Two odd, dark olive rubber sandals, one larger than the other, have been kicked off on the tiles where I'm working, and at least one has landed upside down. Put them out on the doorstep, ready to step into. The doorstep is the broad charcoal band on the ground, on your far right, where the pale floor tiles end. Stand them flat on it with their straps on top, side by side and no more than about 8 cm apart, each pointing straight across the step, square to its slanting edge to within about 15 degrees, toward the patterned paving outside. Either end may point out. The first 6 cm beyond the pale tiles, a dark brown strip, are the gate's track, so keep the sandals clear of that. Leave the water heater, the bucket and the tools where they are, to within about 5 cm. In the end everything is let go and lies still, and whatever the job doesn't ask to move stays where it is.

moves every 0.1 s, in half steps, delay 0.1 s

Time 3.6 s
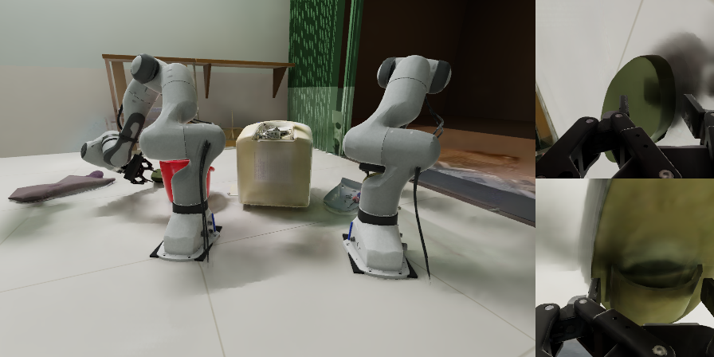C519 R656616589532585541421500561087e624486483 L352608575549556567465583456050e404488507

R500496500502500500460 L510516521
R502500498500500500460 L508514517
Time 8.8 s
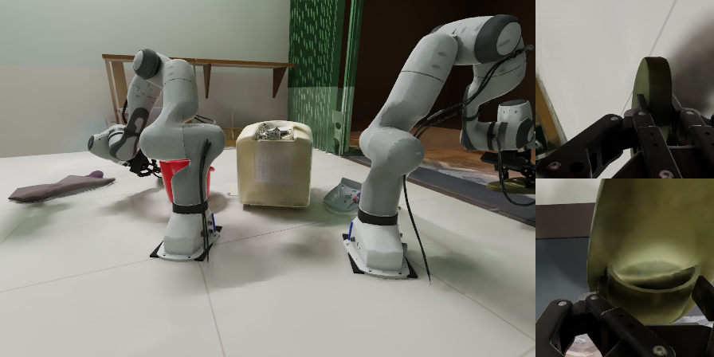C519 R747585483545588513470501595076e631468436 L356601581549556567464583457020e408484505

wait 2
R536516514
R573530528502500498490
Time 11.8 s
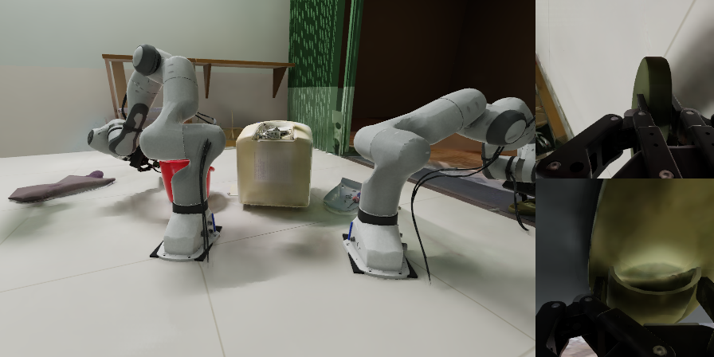C519 R795617502550585516470500595085e665519450 L357591583549555567463583459020e410479501

R416412507 L559388526505528511490
R397410513 L565394527510536515490
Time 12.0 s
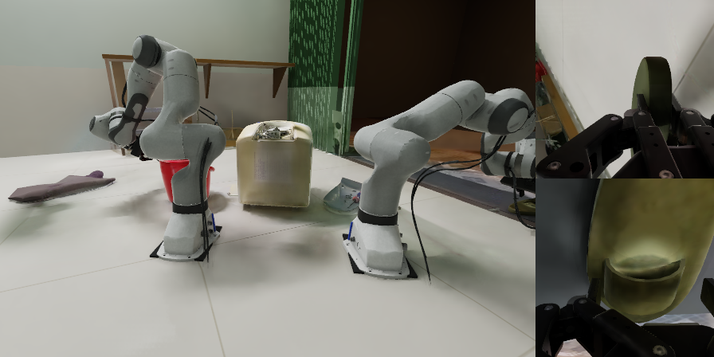C519 R790609503550585516470500595088e662510450 L362578586552556564457582463020e414473495

R382422527498498502500 L573398524514544515490
R380428529498496504500 L579400524516546514490
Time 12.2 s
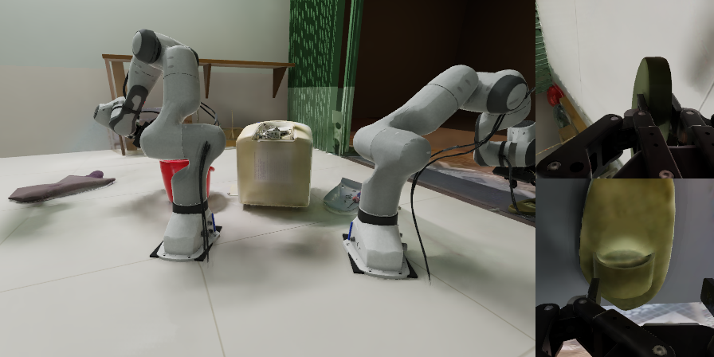C519 R779600505550585516470500595088e656496450 L369567589558556559448581474020e416469491

R381432533495494509500 L589406521520548514490
R379436533493490513500 L591412518522548514490
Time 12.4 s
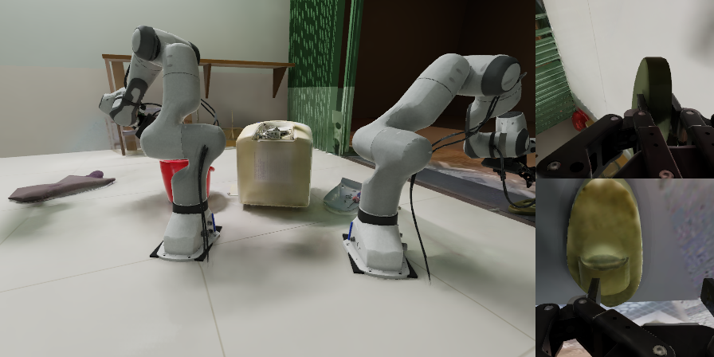C519 R767593508548586516468501595088e648486450 L378556592565555552440580490020e418467488

R377438535492486519500 L599416507523546512490
R377438535492482523500 L601418501525546509490
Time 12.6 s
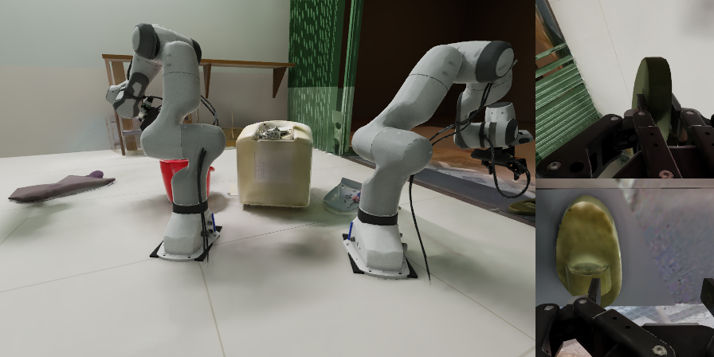C519 R755587512543589515464501593088e640478450 L388547594571554545436577508020e420465485

R377440531491480525500 L606422495529546509490
R377440533491478527500 L606430491529546509490
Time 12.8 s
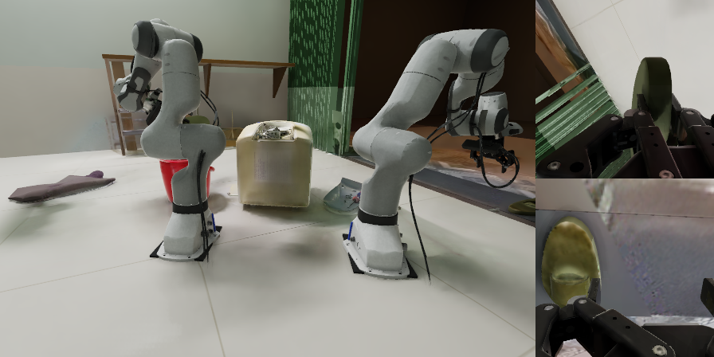C519 R743580516534593515458501591088e633471448 L400538594577552537437572528020e422463482

R373442532493476529500 L609436484531544509490
R374440528495476529500 L612436478531544509490
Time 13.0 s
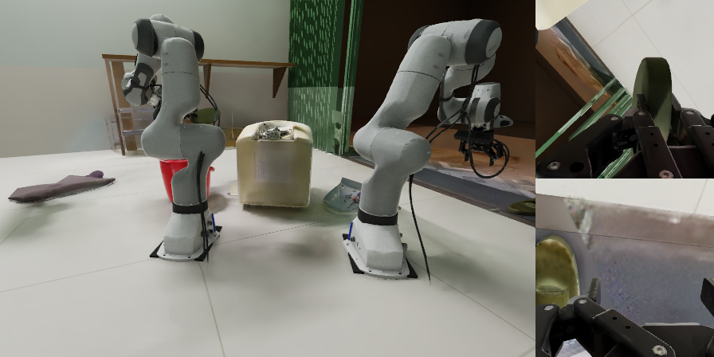C519 R730574520524596514451499587088e626467447 L411530593581551530441566547020e423462479

R376440522495474529500 L614442472533544506490
R373440520495474531500 L615446469533546506490
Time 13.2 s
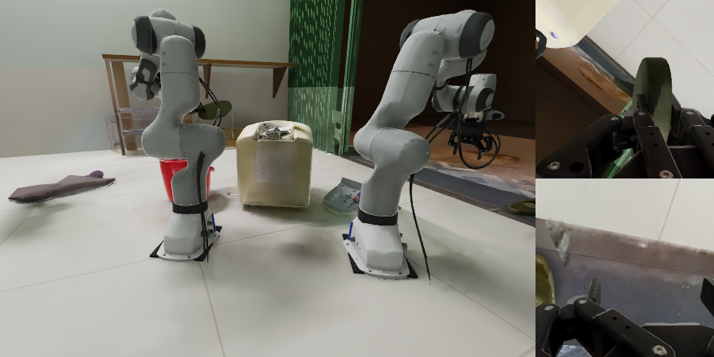C519 R717568523513598514444496583088e620463446 L423523591584550522449557564020e425460476

R373438518497472532500 L615454467533546506490
R375436516499470532500 L617456465535546506490
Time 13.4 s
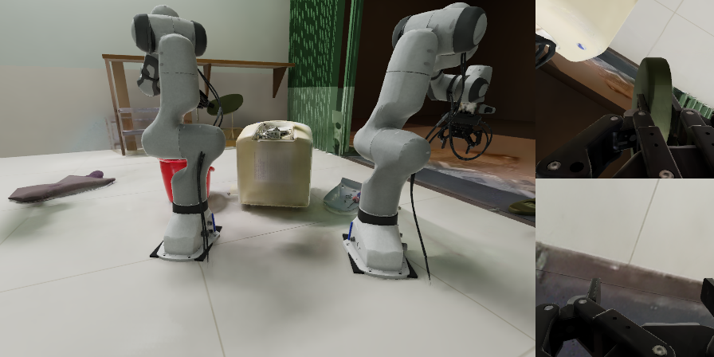C519 R704562525500599513437490577088e614461446 L436517588586549514460547579020e427459472

R377436513502470534500 L617460463535546506490
R375436512504470536500 L618466461535548504490
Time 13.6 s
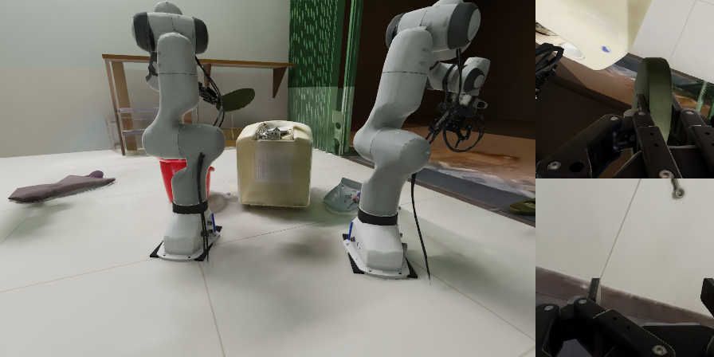C519 R691555526487598512430482570088e609460445 L449512584587550505475535590020e429458470

R376436509506470536500 L620470461537550504490
R374436508506468538500 L618474461536552502490
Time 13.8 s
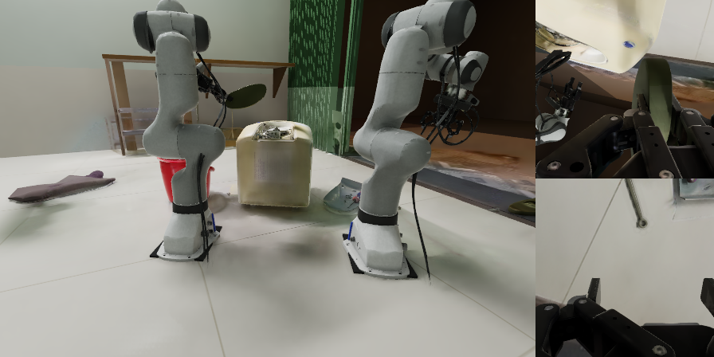C519 R678549528473595512426471561088e606459445 L462509580586551496492521597020e431458468

R374434510508468537500 L618480461536554502490
R376434509510468539500 L618484461536556500490
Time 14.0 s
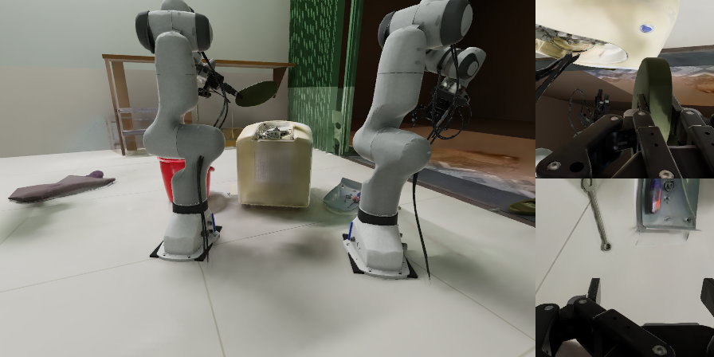C519 R665542529458590510424459551088e604458445 L475506576584552486512507599020e433457468

R377434511512470539500 L621494465536560498490
R375436514512470539500 L621500467534562498490
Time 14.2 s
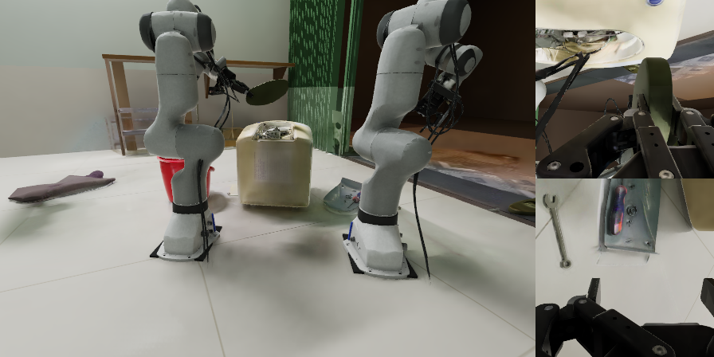C519 R652536530445583508426447541088e603458445 L488504571580554476533493594020e435458469

R377436519514472539500 L622506471530560495490
R377436519514474539500 L624508471527558493490
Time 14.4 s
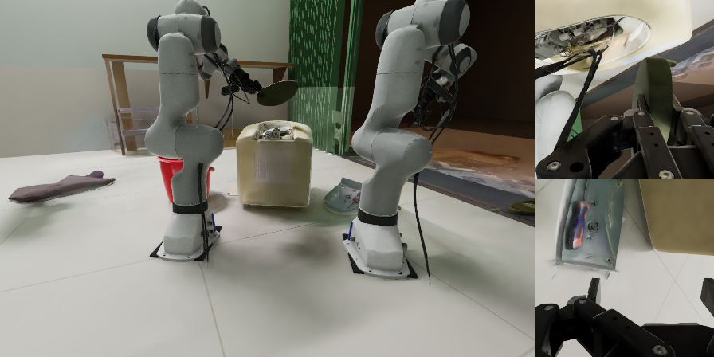C519 R639529532433574506431434530088e603458445 L502504567574557465554481582020e439459474

R380436523516476538500 L622516471519544494490
R380438527516476540500 L622520475512530497490
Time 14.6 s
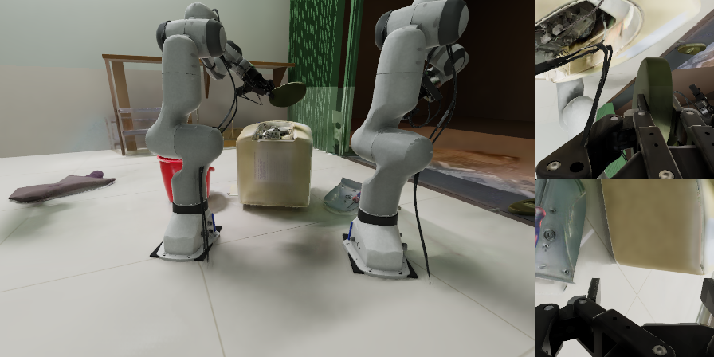C519 R626522534422563503439423520088e602458446 L515505564568558455568472568020e443461478

R380438529516478536500 L612522476506514497490
R380440529516482534500 L603522481
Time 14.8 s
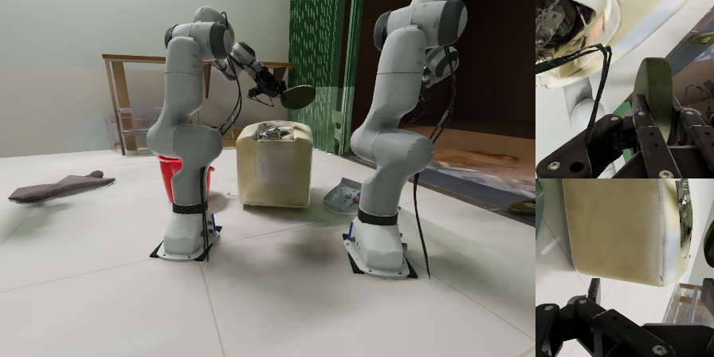C519 R614516537414551500450414510088e602458447 L528507560564559451574469560020e447462481

R382440529513488525500 L583518485
R384444529508492517500 L569514484
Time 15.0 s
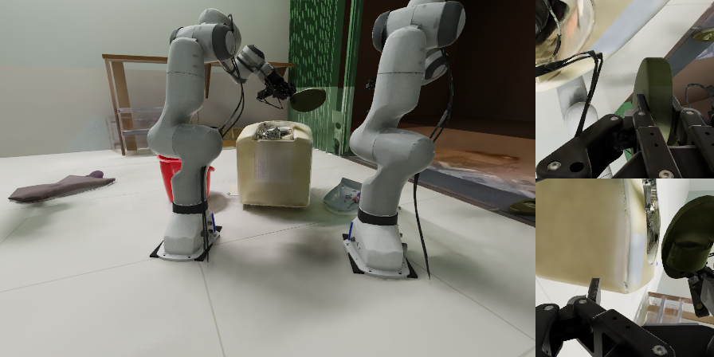C519 R601509541408540497460409502088e601458448 L538510559564559451574468559020e449463482

R402452525503496510500 L534506494
R416460521 L508502501
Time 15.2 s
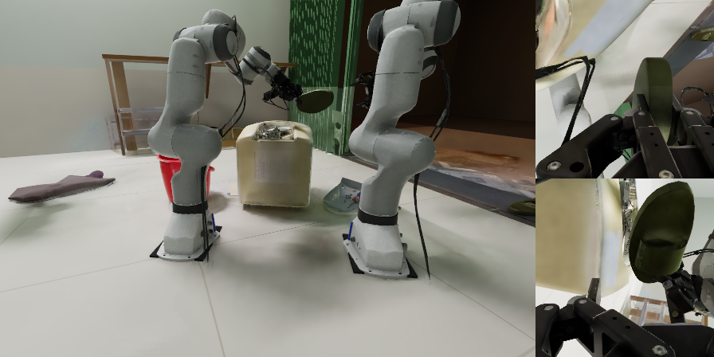C519 R590504544407535495465406499088e597458447 L544511557564559451574468559020e451464482

R459480509 L494498503
R486494500
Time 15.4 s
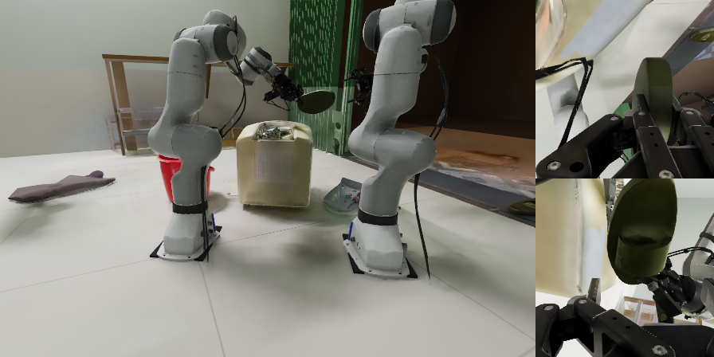C519 R583500546406534495466406499088e594457447 L544511557564559451574468559020e451464483

R502502496
hold
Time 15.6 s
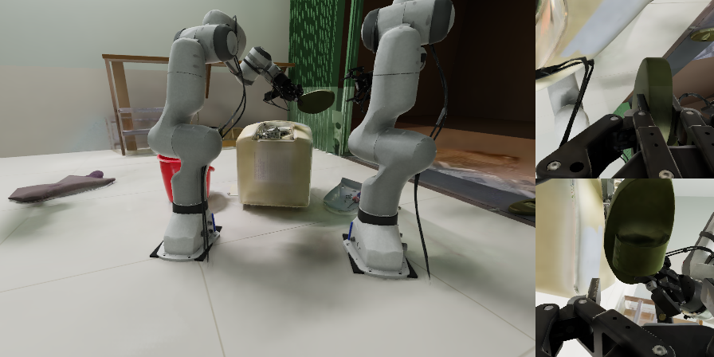C519 R583500546406534496466406499088e594457446 L544511557564559451574469559020e451464483

R496500496
hold
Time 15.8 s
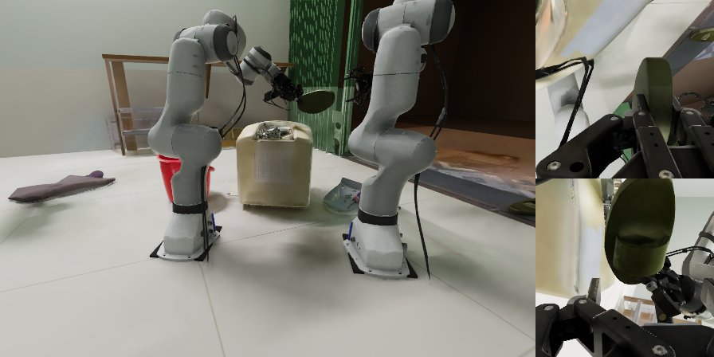C519 R582500546406534495466406499088e594457446 L544511557564559451574469559020e451464483

hold
hold
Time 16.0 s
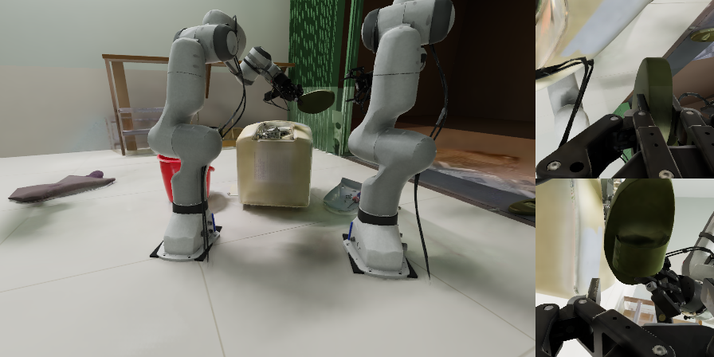C519 R582500545406534495466406499088e593457446 L544511557564559451574469560020e451464482

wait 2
R462512498498500498500
R421522496495502494500
R399532499495502494500
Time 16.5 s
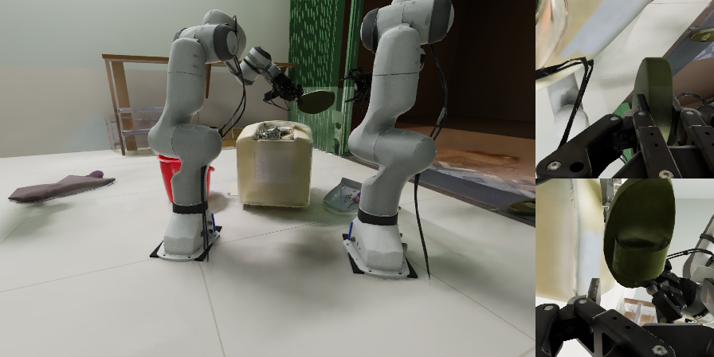C519 R578501545406535494465406500088e591457445 L544511557564559451574469560020e451464482

R409530500
R436524501
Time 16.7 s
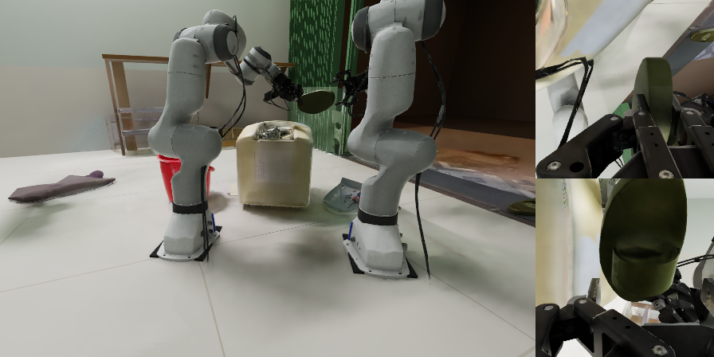C519 R567505544407537494462407501088e585456443 L544511557564559451574469560020e451464482

R444524502
R454518501
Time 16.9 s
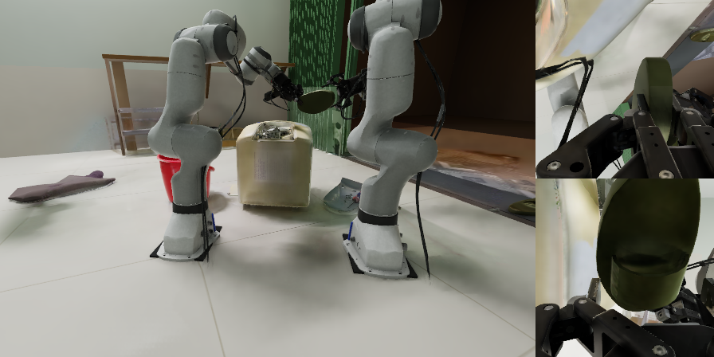C519 R561507544407536494464407502088e582456441 L544511557564559451574469560020e451464482

R460514500
R482506502500502500460
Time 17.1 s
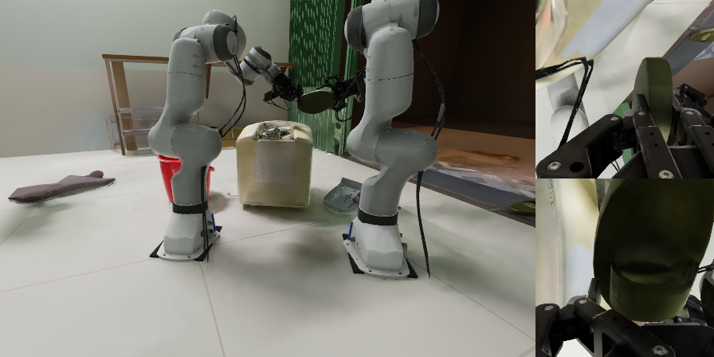C519 R556509544407537494463407502088e580456440 L544511557564559451574469560020e451464482

R494502503500502500460
R500498502500500500460
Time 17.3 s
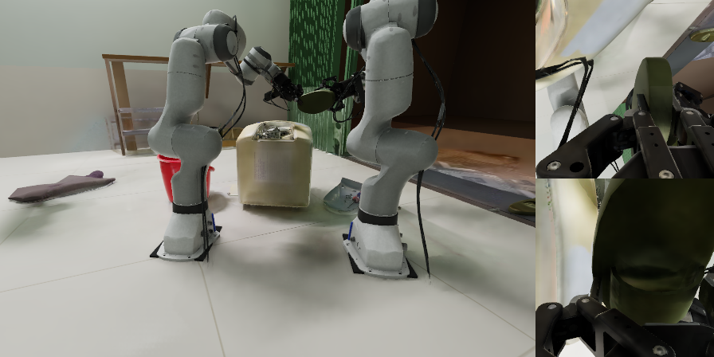C519 R555510544407537495463407502081e579456440 L544511557564559451574469560020e451464482

R498498500500500500460
R498498502500500500460
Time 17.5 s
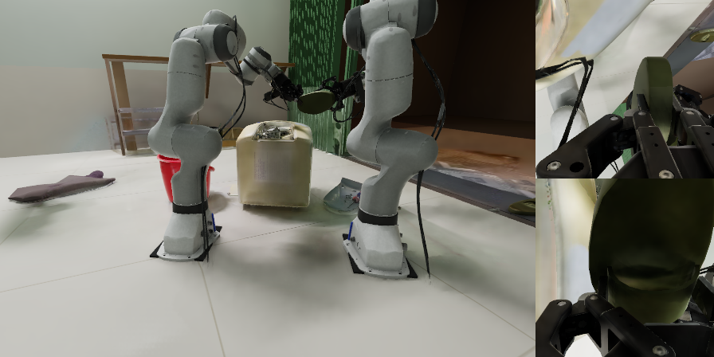C519 R555510544407537495463407502076e579456440 L544511557564559451574469560020e451464482

R498500502500500500460
L500498500500500500540
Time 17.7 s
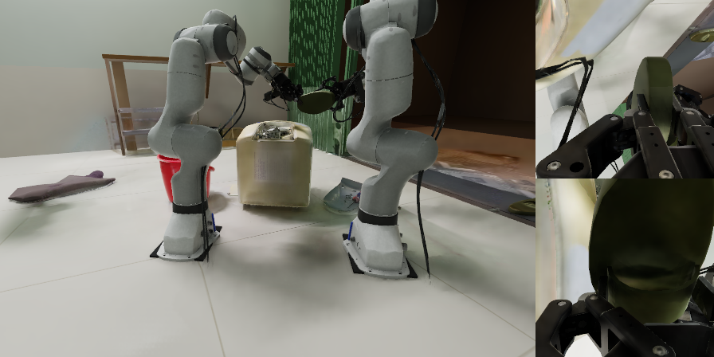C519 R555510544407537495463407502076e579456440 L544511557564559451574469560020e451464482

L500498500500500500540
L479482514500500500540
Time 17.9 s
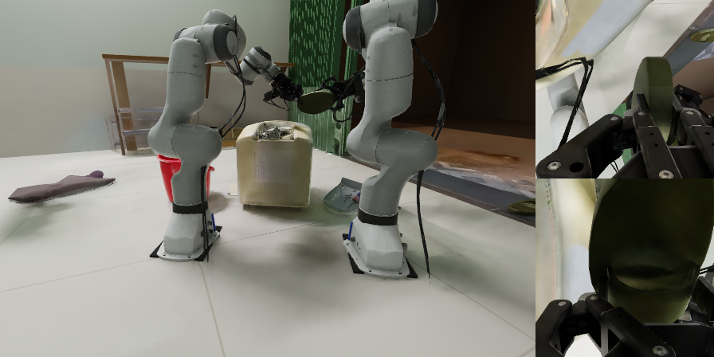C519 R555510544407537495463407502076e579456440 L544511557564559451574468560024e451464482

L459470531500500502540
R535474490 L436446545500500502540
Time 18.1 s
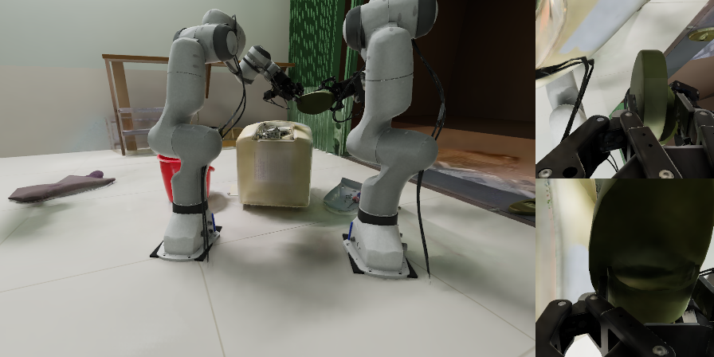C519 R554510544407537495463407502076e579456440 L542508559565559452573468560041e450464483

R567452483500500498490 L437434549498502502540
R591416484497502490490 L442434544498502500533
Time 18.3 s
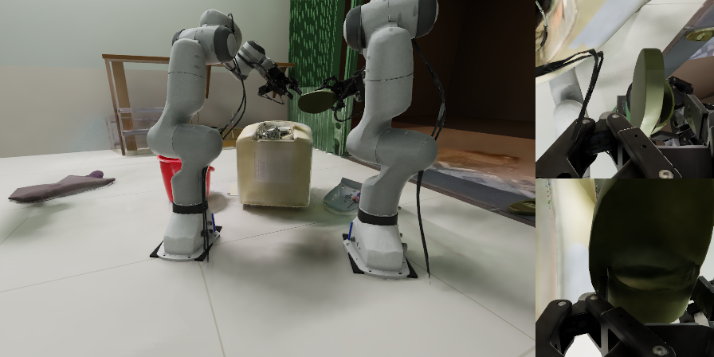C519 R558507543407537495463407502076e579456439 L536502563565559452573468560059e449465486

R586398495494502485490 L448438542498502500525
R583392503492504479490 L461452532500500500516
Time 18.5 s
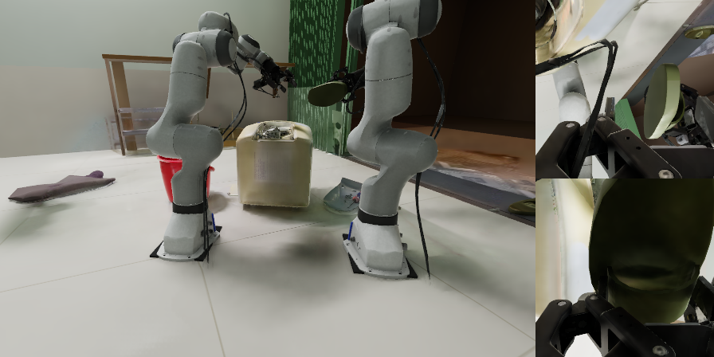C519 R568498542409541496459409503076e581456439 L530495568565559451574468560076e449467490

R593396504491506477490 L469458526500500502507
R605410507491508477490 L483482514
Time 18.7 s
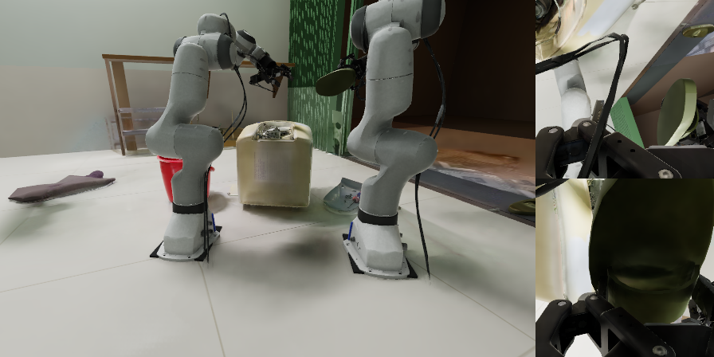C519 R577487543412548497452413507076e585456441 L526490571565559452574468560088e448469493

R609416506491508477490 L493496507
R621442507491510475490 L500506502
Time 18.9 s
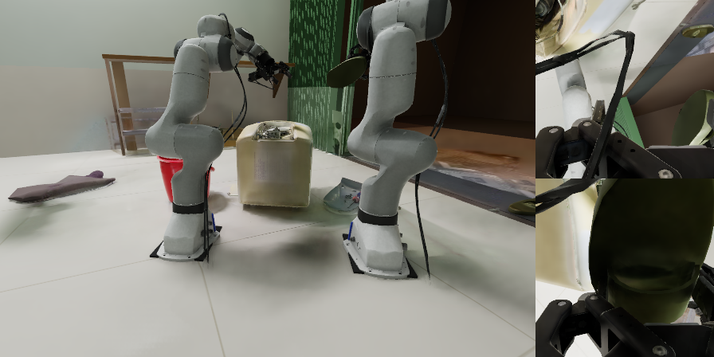C519 R588478543417556499445417511076e590456443 L525488572564559451574469560088e448470495

R631462504491512475490
R633500502493512475490
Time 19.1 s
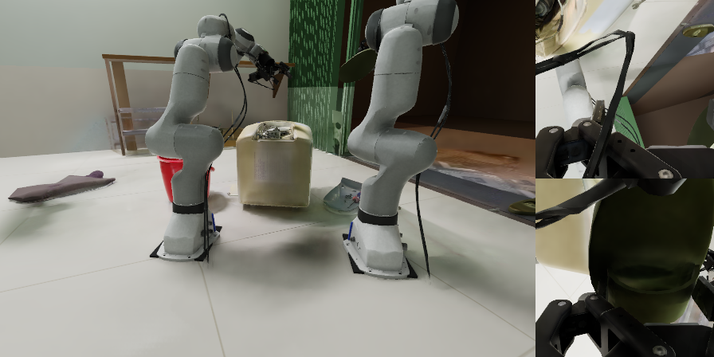C519 R601473544422563501438423516076e598458447 L525488572564559451574469560088e448470495

R631526500495514476490
R623556499496514478490
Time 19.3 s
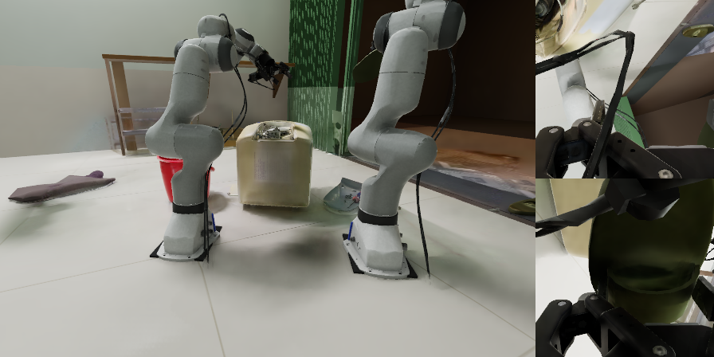C519 R615474544428570503433429522076e604459450 L525488572564559451574469560088e448470495

R616568497496514478490
R610580496496514480490
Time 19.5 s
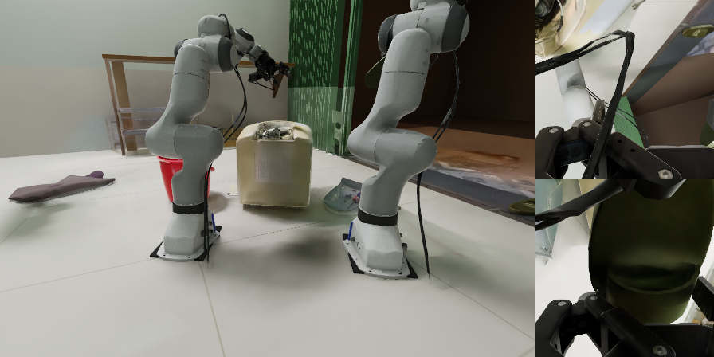C519 R628480544434575506429435527076e608461451 L525488572564559451574469560088e448470495

R606586497498514480490
R600592493498514482490
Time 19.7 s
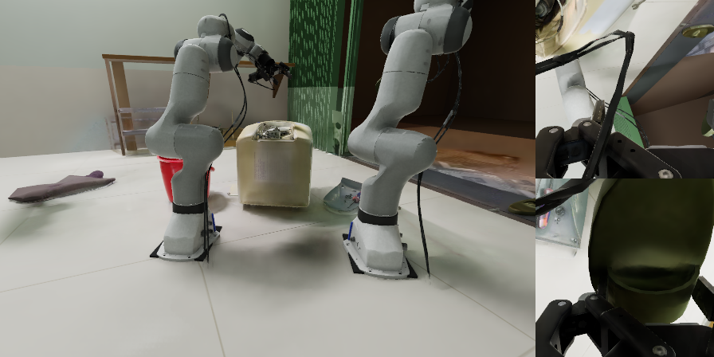C519 R640488544440580508426441532076e610461451 L525488572564559451574469560088e448470495

R598594493498514482490
R596598494500514484490
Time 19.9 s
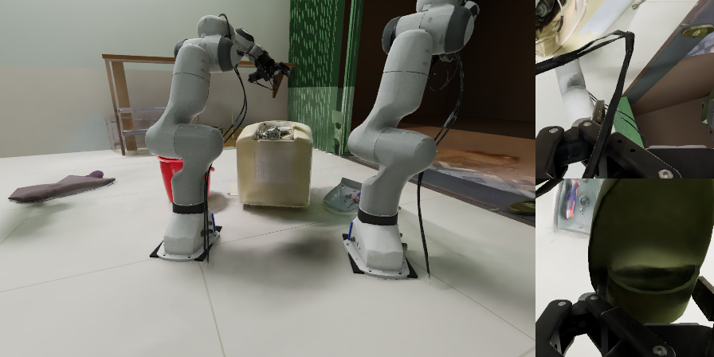C519 R651498543446583511424446537076e611461451 L525488572564559451574469560088e448470495

R596600492500514484490
R592600492498514484490
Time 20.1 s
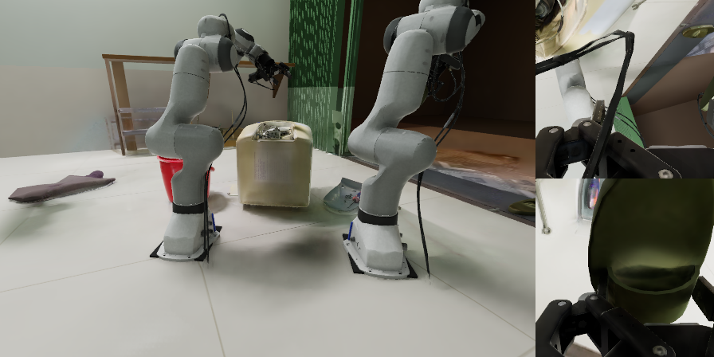C519 R661509543451586513424451541076e612461451 L525488572564559451574469560088e448470495

R590600494498514482490
R590600494498514482490
